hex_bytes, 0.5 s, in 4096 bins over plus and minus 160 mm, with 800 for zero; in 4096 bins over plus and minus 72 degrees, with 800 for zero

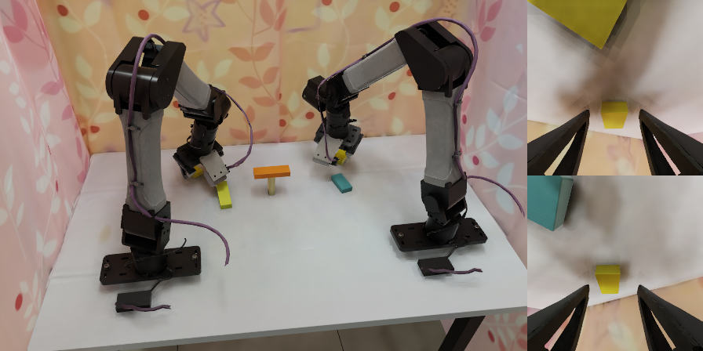R 209 698 939, 17 94 31, -86 -2 52, 61. L -180 712 873, -26 94 22, -68 -2 -73, 63. Camera 731, 0 64 77, 100 0 0

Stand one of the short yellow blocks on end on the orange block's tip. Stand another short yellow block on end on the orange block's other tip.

80C7FA8068057FB80153080580A7FC8008008004F3
